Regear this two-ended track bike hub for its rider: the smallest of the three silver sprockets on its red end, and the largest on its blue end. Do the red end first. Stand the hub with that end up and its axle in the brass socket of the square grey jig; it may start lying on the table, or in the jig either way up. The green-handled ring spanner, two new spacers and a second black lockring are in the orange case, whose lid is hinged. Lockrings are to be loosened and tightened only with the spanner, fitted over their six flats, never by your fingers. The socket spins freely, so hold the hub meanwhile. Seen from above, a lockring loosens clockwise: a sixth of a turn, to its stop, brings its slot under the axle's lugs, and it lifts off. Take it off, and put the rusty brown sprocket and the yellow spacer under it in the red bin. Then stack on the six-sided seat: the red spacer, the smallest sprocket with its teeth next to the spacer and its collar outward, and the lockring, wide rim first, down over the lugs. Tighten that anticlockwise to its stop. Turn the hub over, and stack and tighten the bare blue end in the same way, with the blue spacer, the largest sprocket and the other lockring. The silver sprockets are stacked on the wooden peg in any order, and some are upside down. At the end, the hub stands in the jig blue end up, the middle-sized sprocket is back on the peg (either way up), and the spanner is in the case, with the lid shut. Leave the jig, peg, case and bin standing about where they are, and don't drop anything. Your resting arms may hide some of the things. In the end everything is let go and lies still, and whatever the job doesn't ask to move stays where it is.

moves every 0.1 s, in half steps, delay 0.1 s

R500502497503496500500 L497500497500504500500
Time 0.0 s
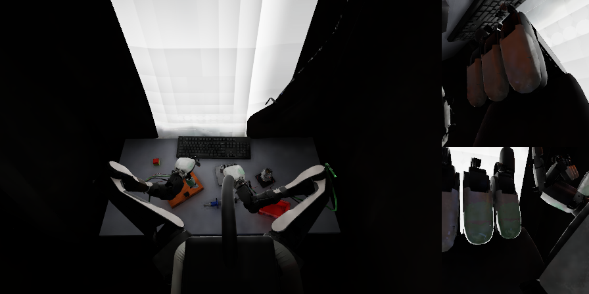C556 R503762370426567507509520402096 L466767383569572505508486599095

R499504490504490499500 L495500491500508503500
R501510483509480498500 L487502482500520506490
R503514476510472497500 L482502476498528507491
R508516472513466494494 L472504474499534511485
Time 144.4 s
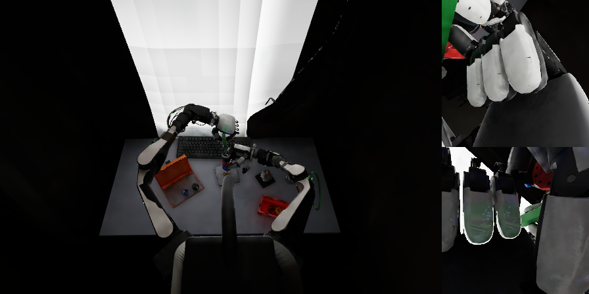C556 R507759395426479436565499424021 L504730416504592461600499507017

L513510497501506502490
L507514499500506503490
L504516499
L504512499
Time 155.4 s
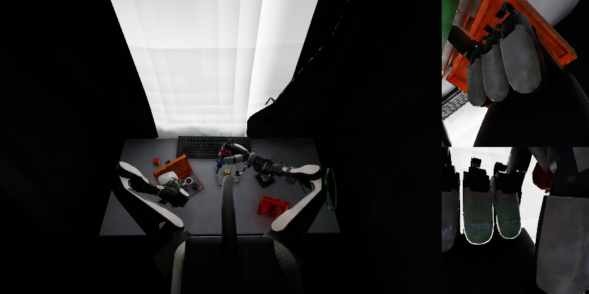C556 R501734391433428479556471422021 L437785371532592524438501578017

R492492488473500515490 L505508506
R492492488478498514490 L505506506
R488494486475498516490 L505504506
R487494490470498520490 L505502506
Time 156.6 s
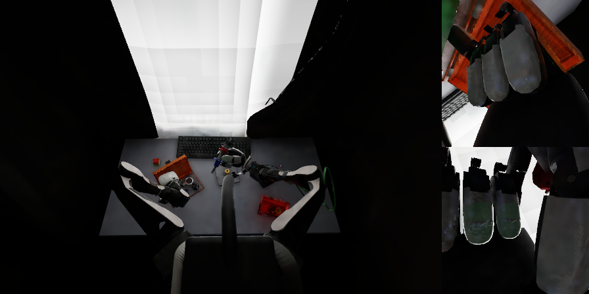C556 R500731391447415502560461430021 L437786372532591524439500579017

hold
hold
R497498503489500509490
R495496507476500518490
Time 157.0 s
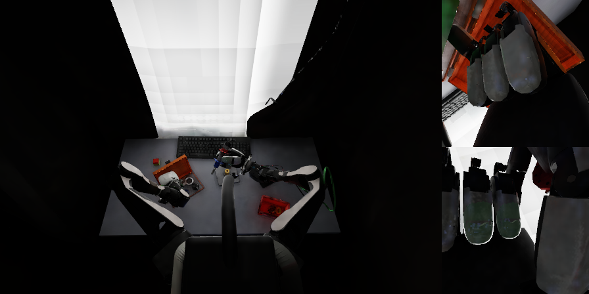C556 R500731390448415502561461431021 L437786372532591524439500579017

R494500508470502523490
R494504508470502523490
R494506508468500524490
R494508508471500525490
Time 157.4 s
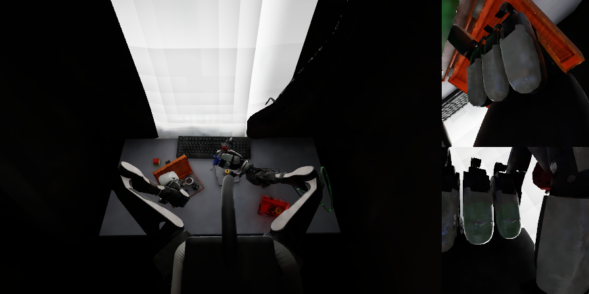C556 R499730392462410520566458438021 L437786372532591524439500579017

R494510508471500525490
R496510511471502525490
R498512510471502525490
R499514508471502525490
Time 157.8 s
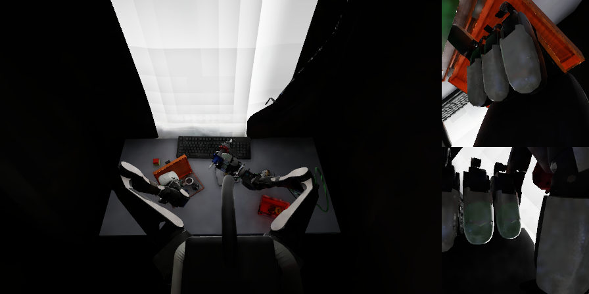C556 R499731394478411540574458447021 L437786372532591524439500579017

R498516507471500525490
R500516506471500525490
R501516504471502525490
R501516504471502525490
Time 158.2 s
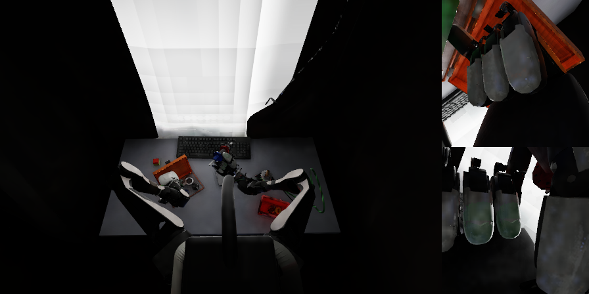C556 R500734396493419558580461455021 L437786372532591524439500579017

R501516502469502526490
R502516499469502526490
R503516497469502526490
R503514497471502525490
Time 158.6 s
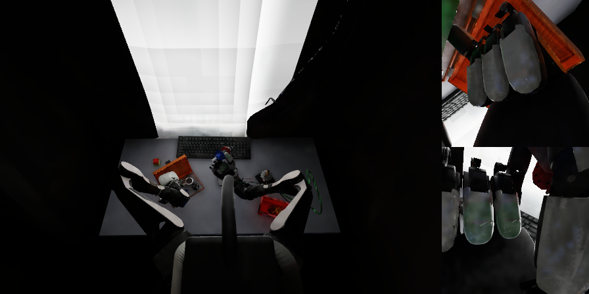C556 R501737398509433574586467460021 L437786372532591524439500579017

R505514496471502525490
R505514496471502525490
R506514495471504525490
R506514495471504525490
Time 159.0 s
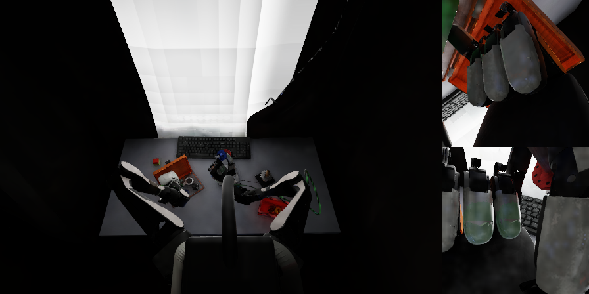C556 R503740398521452585590475464021 L437786372532591524439500579017

R505514493469504526490
R505514493469504526490
R504512492471504525490
R504510492471502525490
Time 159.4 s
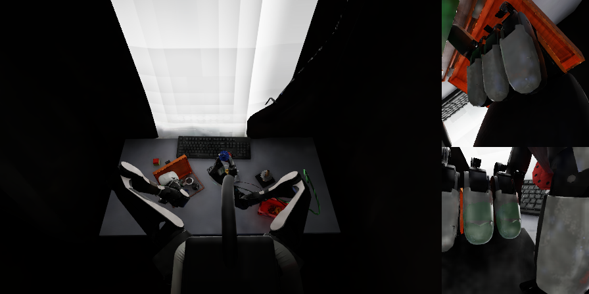C556 R505744397530476592592484465021 L437786372532591524439500579017

R503508495469502526490
R503506495471504525490
R506504495471506525490
R509506495471506525490
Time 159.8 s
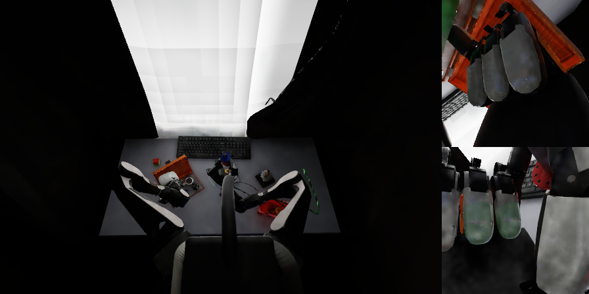C556 R506747396535503594594493465021 L437786372532591524439500579017

R506506495479502518490
R503504497488502510490
R503506500491502508490
R501504502495502507490
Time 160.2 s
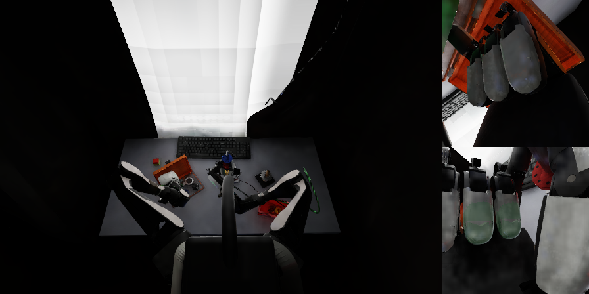C556 R507750395536521591593499463021 L437786372532591524439500579017

R498504501498500504490
R498508501
R498504501
hold
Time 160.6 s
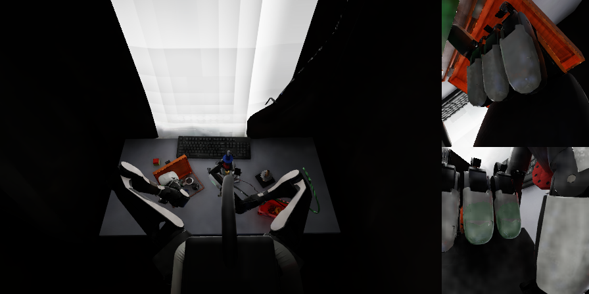C556 R508751395536525590593501463021 L437786372532591524439500579017

hold
hold
hold
hold
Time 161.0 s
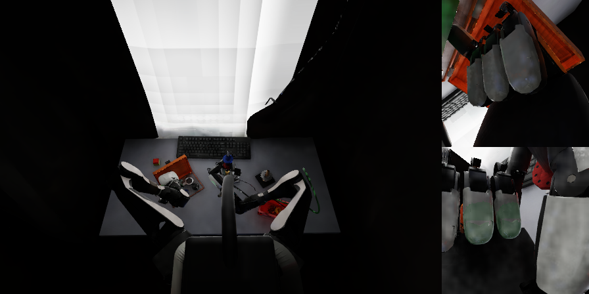C556 R508751395536524590593501463021 L437786372532591524439500579017

hold
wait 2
L500500500500500500507
R499500498
R499502498500500497490 L500500500500500500514
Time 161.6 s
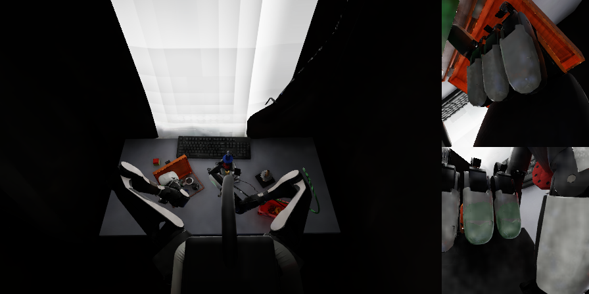C556 R508751395536524590593501463021 L437786372532591524439500579017

L500500500500500500508
R500506500499500496490 L500498500500500500512
R500510500 L500498500500498500512
R500512500 L500484497499500498512
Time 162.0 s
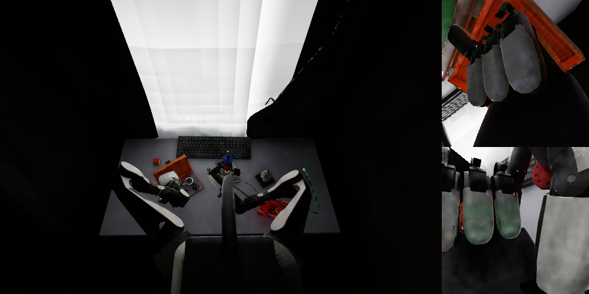C556 R508752395536523590593499463021 L437786372532591525439500580021

R499512498 L500470497499500498509
R499508498 L500456500502502499508
R502506499 L501450502503504497506
R503504500 L507466496503516495508
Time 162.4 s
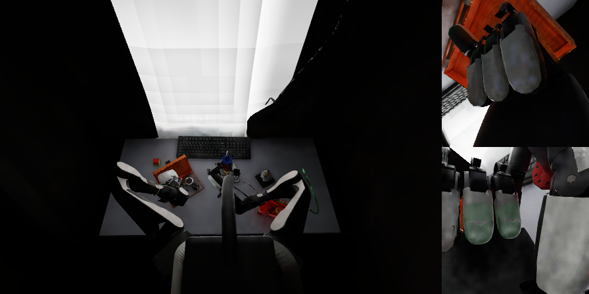C556 R507753395536523590593499463021 L438781372533591524440501580027

R501504502 L513484494505524490507
R501508502 L515500490504530489509
R500514500 L514506486502534490508
R499518498 L514506486502536490510
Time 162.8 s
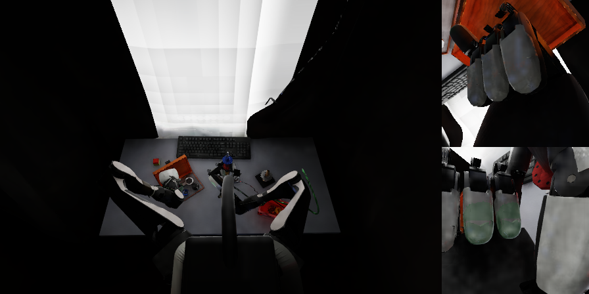C556 R508754395536523590593499463021 L441778372544587522454501589031

R499520498 L514506486502536490509
R500520500 L514504486501536492510
R497520500 L514504486501536492509
R499512498 L509502489504534492510
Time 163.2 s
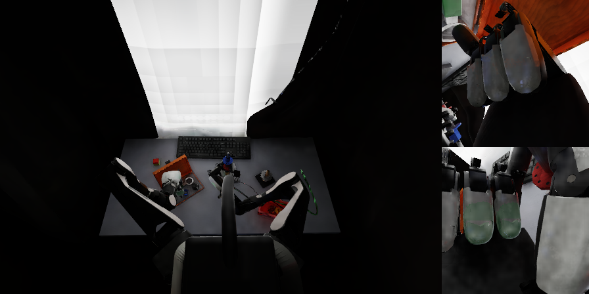C556 R508757396536522590593500463021 L447778369556582511477502597036

R499506498 L508502491502536493508
L509502489501536492509
L508500491501534492507
L500502494502522499506
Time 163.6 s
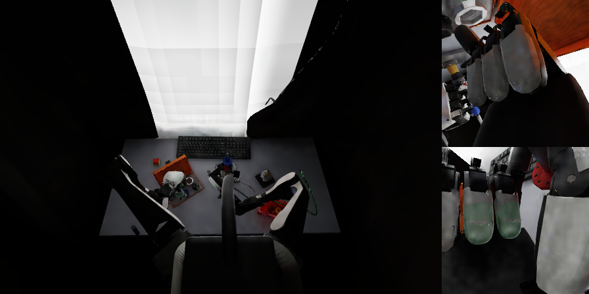C556 R508758396536522590593499463021 L451778367564576499500501600041

L497508497502516499505
L503510497502516496505
L502512496500516497505
L502514496499510498505
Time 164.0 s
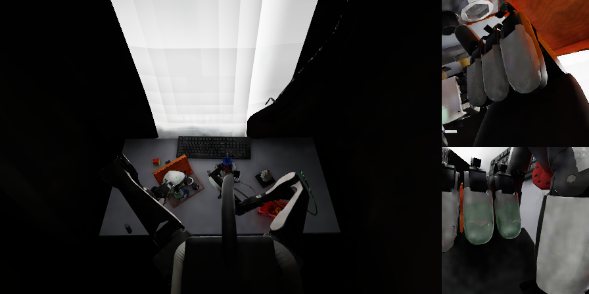C556 R508758396536522590593499463021 L451779367566575492513499599043

L499516498
L500514497
L502510496
L500504497
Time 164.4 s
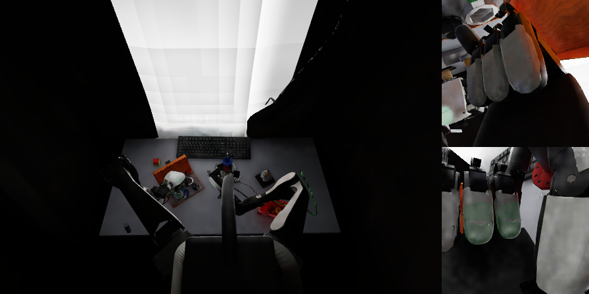C556 R508758396536522590593499463021 L451781367566575490516499599043

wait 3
L499504498500498500500
L500504500
L500510500499492498496
L498512501500488500500
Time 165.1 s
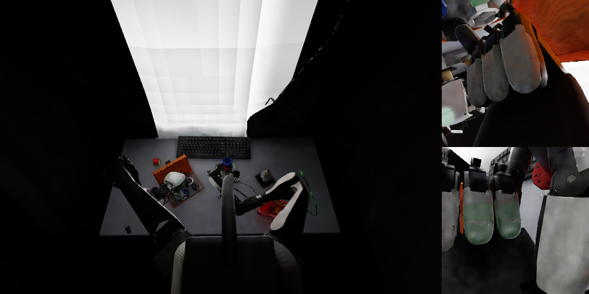C556 R508758396536522590593499463021 L451782367566575490515500599043

L500516500500490500495
L503516497
L505516496
L502516499499498498495
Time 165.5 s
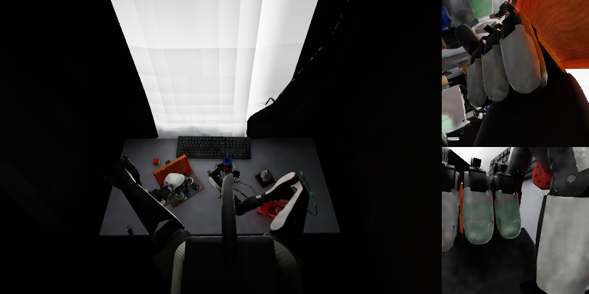C556 R508758396536522590593499463021 L451784367566575493510500600042

L500516500499498498495
L500512500500498500495
L500506500
L502502499500500500483
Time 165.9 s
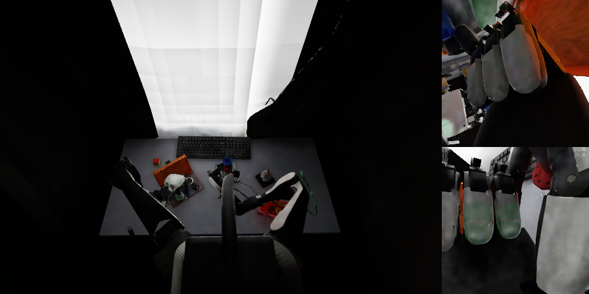C556 R508758396536522590593499463021 L451786367566575494509500600037

L502502499500500500484
L500502500500500500488
L500502500500500500492
L500502500500500500492
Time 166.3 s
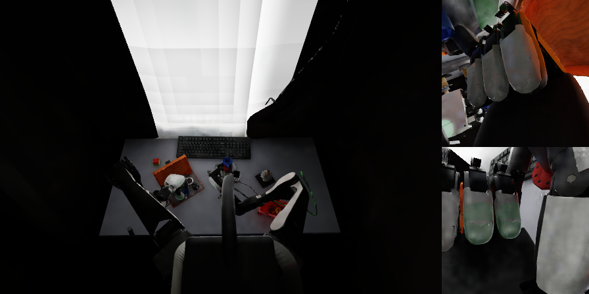C556 R508758396536522590593499463021 L451787367566574494509500600030

L500502500500500500492
hold
hold
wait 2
R500500500500500500514 L500496500
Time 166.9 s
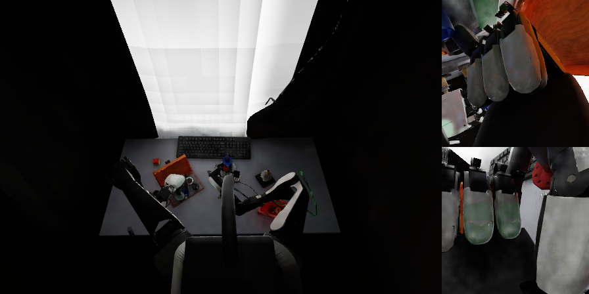C556 R508758396536522590593499463021 L451787367567574494509500600030

L500492500
R499500498500500500514 L501476502
R500500500500500500511 L503462500
R502500499500500500525 L518444511503498500490
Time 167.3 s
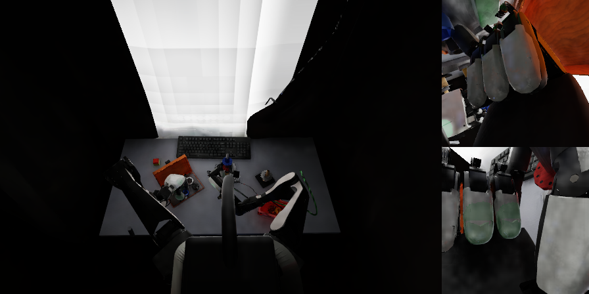C556 R507758395536522591593499463025 L451785366566575493509501600030

R502500499500502500523 L529432522
R502500499500502500518 L527448519503496497490
R497500490500500500516 L532452523504496499490
R493502482500500500512 L539452527503494503490
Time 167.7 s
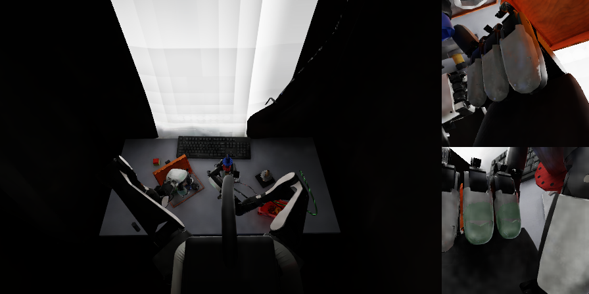C556 R507758395537521591593499463042 L455776370565575496507499600030

R491502477500500500509 L556444529503494497490
R488502468500498500507 L557438530505494493490
R486500462500498500506 L553438531503494495490
R486500459500500497505 L550440528503496495490
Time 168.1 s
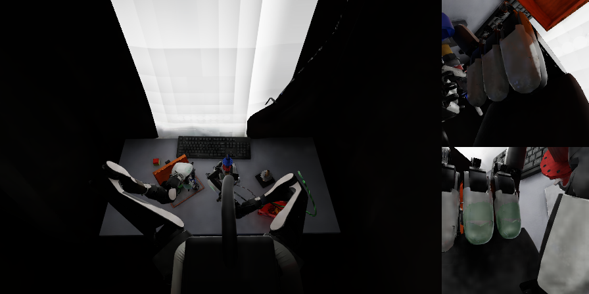C556 R506757391537520591593499463048 L463768376564577500504497600030

R492492465505498493505 L551438530504496492490
R499488474509496489505 L550436528504496492490
R506486482511496488505 L549438527504496492490
R512482490514496486500 L549438527504498492490
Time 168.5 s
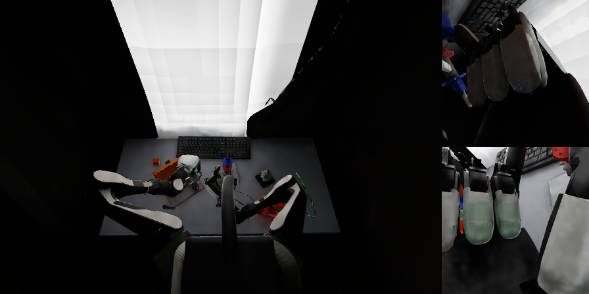C556 R504756385535514592593495465048 L471757382564577503502495600030

R516476494519496482500 L550438525501498492490
R517478496519496482500 L552440521501500492490
R517478496517496483500 L555440522499500490490
R517478496519496482500 L555440522501502492490
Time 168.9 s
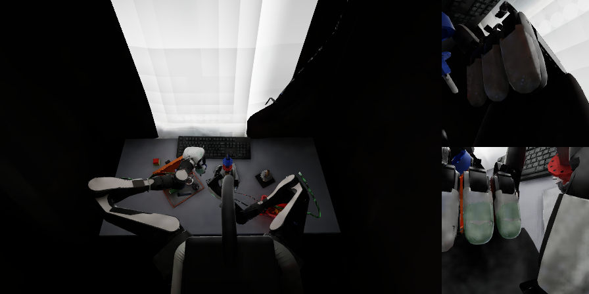C556 R506751383534499594594489466049 L478747386565576504501494600030

R517478496517496483500 L553440523501502492490
R517478496516496481500 L557442520499502493490
R517476496519494479500 L559444521496502493490
R517478496519496482500 L560448518495504494490
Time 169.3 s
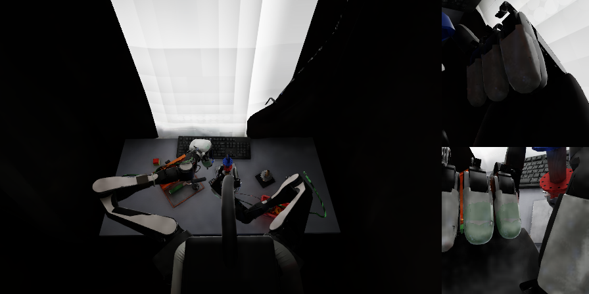C556 R508747382530484594593482467049 L487737391567575502503495600030

R519480497519496482500 L564454517495504497490
R519478494520496480500 L569460520493504498490
R516480494519496482500 L563468515493504498490
R517480496520496480500 L558486513493506498490
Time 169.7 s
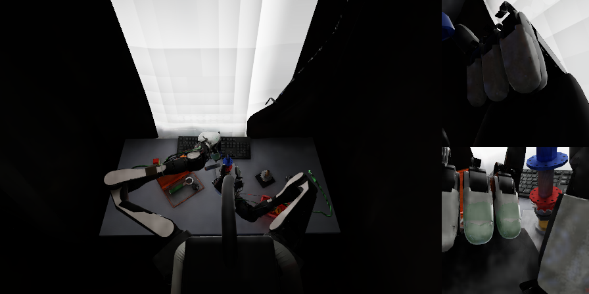C556 R511742381524468592591474467049 L498729395567574497505499600030

R519478494525494476500 L556504513493504501490
R522476495528494474500 L536526509494502502490
R524476498529494473500 L521542500
R524478498529494473500 L506540495
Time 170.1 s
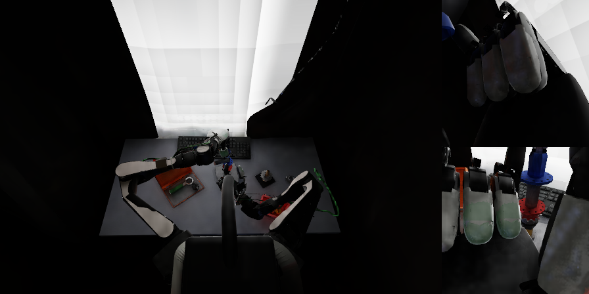C556 R514738379514451586588466466049 L507730397567574493508503600030

R524482498529496473500 L497530497
R524484498529496473500 L496514498
R523486499531494474500 L496506498
R524486501532494473500 L497502500
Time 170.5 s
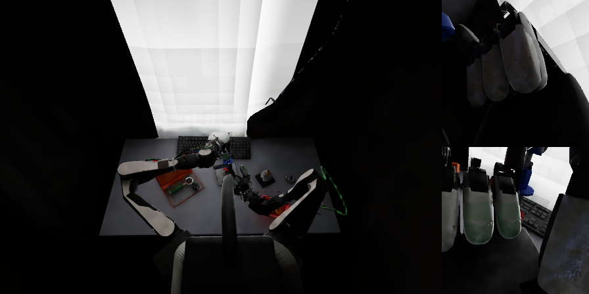C556 R517734378501434575583459462049 L507735396566574492508503600030

R524488501532496473500
R524490501532496473500
R524492501531494474500
R524492501531494474500
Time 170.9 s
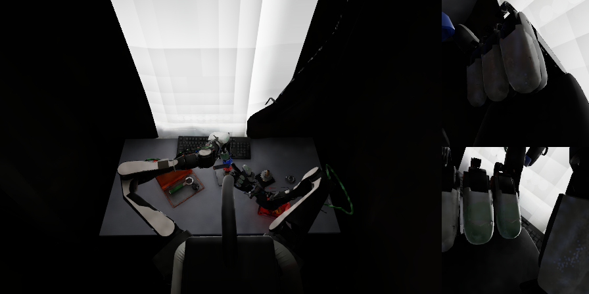C556 R520732377486421559577454456049 L507736396567574492508503600030

R525494502533494474500
R524494503533494474500
R523496502532494476500
R515496503520498483500
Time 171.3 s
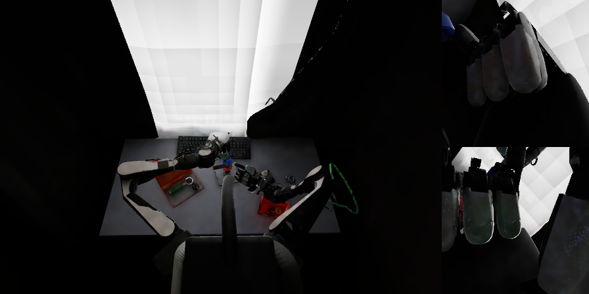C556 R524731377470414541571451450049 L507736397567574493507503600030

R515498503518498484500
R516498500523494483500
R514500501520496486500
R517498504523496483500
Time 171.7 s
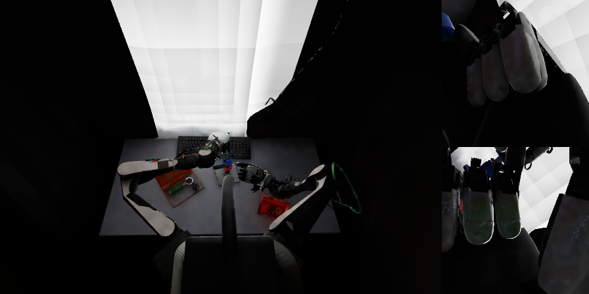C556 R526731377460413528568451445049 L507736397567574493507503600030

R517498501526494481500
R514498504521496485500
R511498507510500494500
R503496503
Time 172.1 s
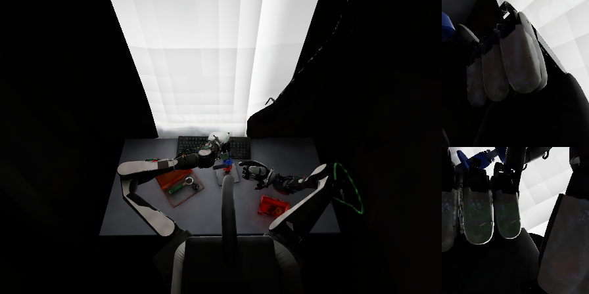C556 R529732377450415516564451441049 L507736397567574493507503600030

hold
hold
R507500499514496491500
R513500500524494482500
R519500504530494477500
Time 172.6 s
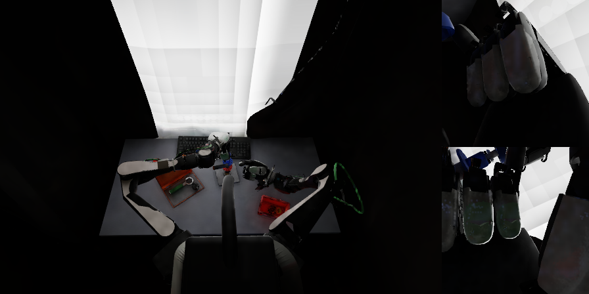C556 R529732376447416510564452440049 L507736397567574493507503600030

R523500509533494477500
R522502508533494477500
R522504508533494477500
R522504508533492477500
